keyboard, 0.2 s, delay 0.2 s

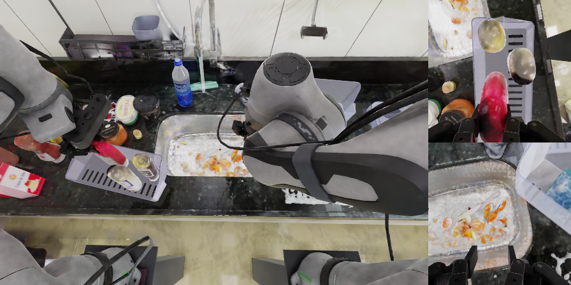R 116 553 315, 3 98 21, 98 1 -19, 44. L -333 492 260, 0 100 1, -25 1 -97, 31. Camera 863, -1 88 47, 100 1 0

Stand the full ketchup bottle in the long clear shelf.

L> f12 x31
